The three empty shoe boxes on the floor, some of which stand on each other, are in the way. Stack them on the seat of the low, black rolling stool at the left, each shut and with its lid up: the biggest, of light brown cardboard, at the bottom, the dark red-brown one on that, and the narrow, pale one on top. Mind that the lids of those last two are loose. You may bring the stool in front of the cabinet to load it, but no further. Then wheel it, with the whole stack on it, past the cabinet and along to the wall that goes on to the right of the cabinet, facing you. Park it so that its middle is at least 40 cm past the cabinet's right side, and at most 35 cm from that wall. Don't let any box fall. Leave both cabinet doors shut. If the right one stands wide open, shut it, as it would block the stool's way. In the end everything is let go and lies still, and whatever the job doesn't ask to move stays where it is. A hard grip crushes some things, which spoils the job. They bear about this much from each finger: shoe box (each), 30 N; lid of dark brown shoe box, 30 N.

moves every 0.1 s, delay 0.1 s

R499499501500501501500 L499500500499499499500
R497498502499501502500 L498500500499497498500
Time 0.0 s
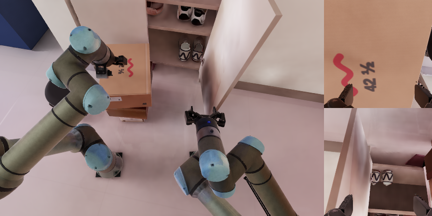C561 R546658339510549586401506508088 L446655394500587549400501499087

R492495506497503505489 L495500500497493495500
R488493509496505507489 L493499500496489493500
R482490515494508511478 L489499500493484489500
R478488518493509513488 L488499499492481487500
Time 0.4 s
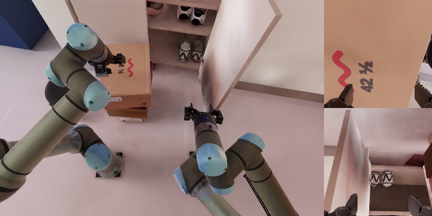C561 R543655342510554584401498513075 L444655393501589545401508487087

R475487522491511515475 L486500500491479485500
R471489524491511516486 L487500500492479485500
R469491527490512517474 L486500501492478485500
R468492528490512517486 L487500501492478485500
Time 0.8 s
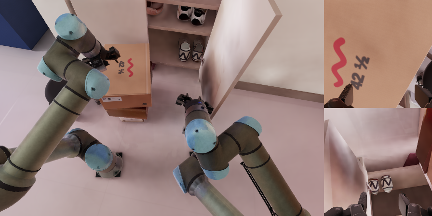C561 R533651350510565576406482528049 L439655393508593536411523460087

R467494530488514518475 L486500502492478485500
R466495532488514518486 L487501503493478485500
R465498535487516519475 L486501503493478484500
R465500536487516519487 L486501504493478484500
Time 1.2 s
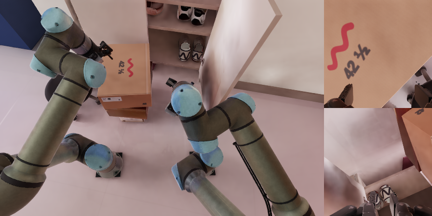C561 R521649361506577564418467547023 L435656394516594531432533435087

R465503538485518520476 L485501504493478484500
R465504540485518521489 L485501505494477484500
R466506543484520522490 L484502505494477484500
R467507544484521522500 L483503505494478484500
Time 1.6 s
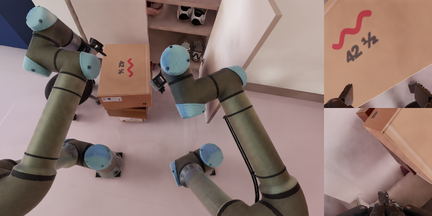C561 R509650375498588548441460570000 L429656396527592530460539417087

R471508545483521522500 L482504505494480485500
R473509545484520521500 L482504505494480485500
R478509542485518519500 L484503505495483487500
R481508538487517517500 L486503505496485488500
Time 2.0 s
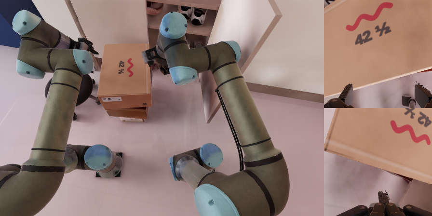C561 R499653391484593532472465589000 L423657397536588531489537408087

R487506531489514514500 L489502504497489491500
R490505526492512512500 L490502503498490492500
R494503518494507508500 L494501501499494495500
R496502512496505505500 L495501501499496497500
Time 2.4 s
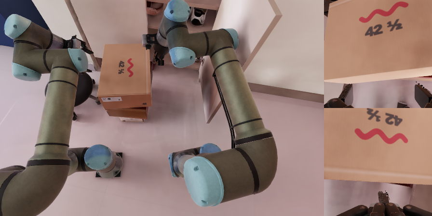C561 R495655401474593524491473596000 L419658398541585534505535406087

R498500506498502502500 L498501500
R499501502
hold
hold
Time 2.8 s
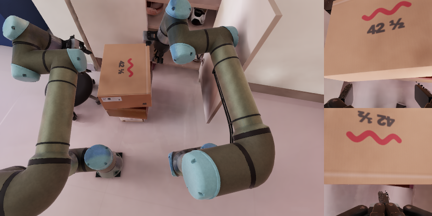C561 R494655402473593523493474596000 L419658399542585533506534406087

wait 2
R499508501 L501509500
R499517501 L503517501
R499537501 L507537502
R499550501 L510550503
R498555501 L511556503
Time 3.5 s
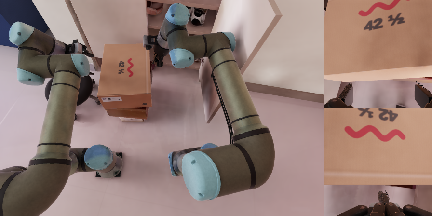C561 R494666403473593523493474596000 L421669399542585533506534406087

R497549502 L511550503
R494532501 L511533502
R492520500 L512520501
R491506499 L511506501
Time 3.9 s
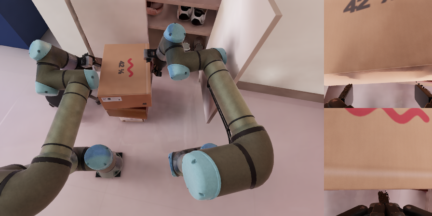C561 R492679403472593523493474596000 L425682400542585533506534406087

R492504500 L510503501
R495501500 L506501501
R497500500 L504501500
R497494499 L503494500
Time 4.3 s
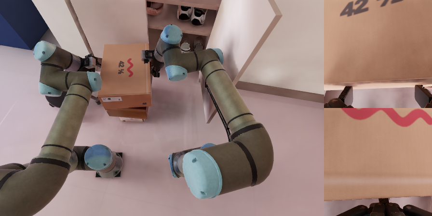C561 R491680403473593523494474596000 L426683400541585533506534406088

R497488499 L503488500
R497484499 L503484500
R497483499 L503483500
R497489499 L503489500
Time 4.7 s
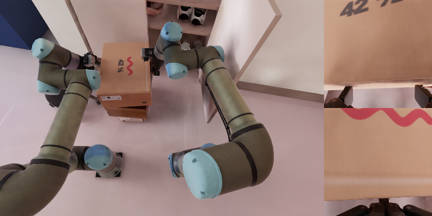C561 R491676403473594523494474596000 L426679400541585533506534406088

R497494499 L503494500
R497499499 L503499500
R497499499 L503499500
R497499499 L503499500
R497499499 L503499500
R497499499 L503499500
R497499499 L503499500
R497499499 L503499500
R497499499 L503499500
R497499499 L503499500
R497499499 L503499500
R497499499 L503499500
R492499494500503501500 L498499504500504499500
R488499490500507501500 L493500508500508499500
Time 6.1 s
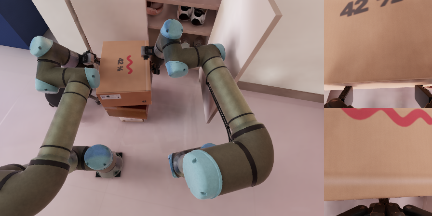C561 R491675403473593523494474597000 L426678400541585533506534406088

R476499489500508500500 L480499510500509499500
R467499492500506500500 L472498508501508499500
R459498496500504500500 L464497506501505499500
R458498498 L464497506500504499500
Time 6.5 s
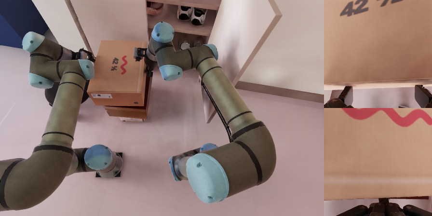C561 R481675400475594525503475597000 L416678403544585529497534406088

R457497500501502500500 L463497505
R457498500 L463497505500502499500
R458497500501502500500 L463497505501502499500
R458498499 L464497506501503499500
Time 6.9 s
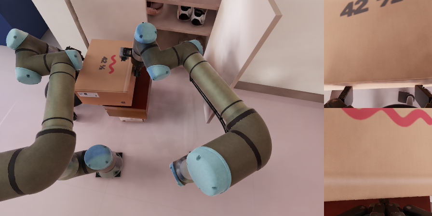C561 R468674400476593526505474596000 L404677404545585528495534406088

R458497499500502501500 L464497506
R457498499500502501500 L463498505500503499500
R457497500 L463498505
R457498500500502500500 L463498506500503499500
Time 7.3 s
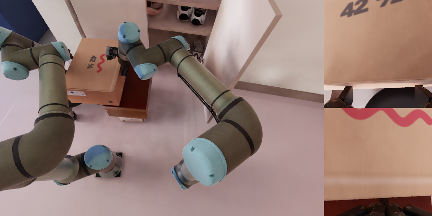C561 R452674400477593527509474596000 L388677406546585527492534406088

R458498500 L464499506
R458500499500502500500 L464500506500503500500
R459502499 L465502505
R459503500500502500500 L465503505500503499500
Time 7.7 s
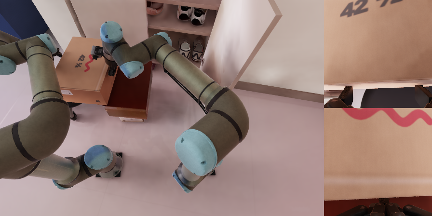C561 R438674400478594527511474596000 L374676408546585526489534407088

R459505500 L465506505
R459507500500502500500 L465507505500503499500
R460509500 L466510505
R460511500501502501500 L465511505
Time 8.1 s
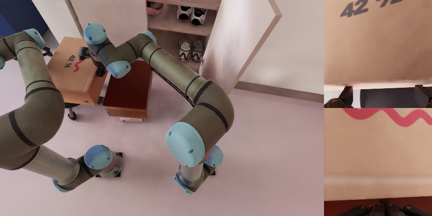C561 R425676400479594528513475596000 L360679410547585525487534407088

R461513501 L466515505499502499500
R460515501 L466516505
R461516501500501500500 L467517505
R461516501 L467518504500501500500
